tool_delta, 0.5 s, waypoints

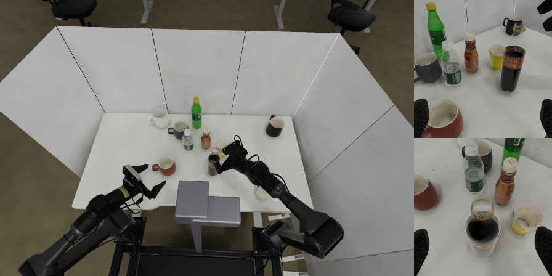R 83 815 442, -47 62 63, 80 0 60, 99. L -195 808 348, 62 38 68, 74 -1 -67, 100. Camera 1083, 2 84 55, 100 -2 0

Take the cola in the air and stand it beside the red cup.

R504503553498500502501
